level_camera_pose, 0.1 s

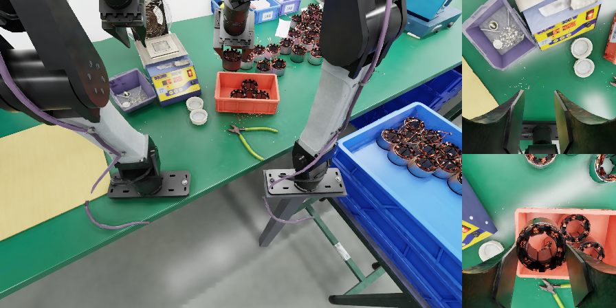R 13 393 607, -2 83 56, 100 4 -1, 55. L -219 302 514, -3 88 47, 100 0 5, 35. Camera 544, 2 84 54, 100 -2 0
R503598402498583556600504499055 L445575378497588547600500505035

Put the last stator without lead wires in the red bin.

R504603401504584554600498495014
